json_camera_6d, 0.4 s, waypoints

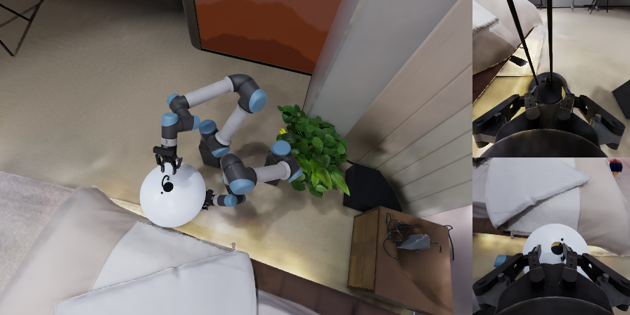R -352 69 1233, -15 88 45, -98 -20 8, 50. L -248 296 1658, -77 9 63, 24 -87 43, 55. Camera 1629, 0 -42 -91
{"right": {"position": [-0.352, 0.069, 1.233], "rotation": [-0.164, 0.427, -0.890, -0.976, -0.203, 0.082], "gripper": 0.050}, "left": {"position": [-0.248, 0.296, 1.658], "rotation": [-0.587, -0.485, -0.649, 0.244, -0.870, 0.429], "gripper": 0.055}}

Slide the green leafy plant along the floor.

{"right": {"position": [-0.260, 0.093, 1.209], "rotation": [-0.045, 0.563, -0.826, -0.998, -0.068, 0.009], "gripper": 0.049}, "left": {"position": [-0.061, 0.332, 1.659], "rotation": [-0.867, -0.405, -0.291, 0.278, -0.877, 0.393], "gripper": 0.055}}
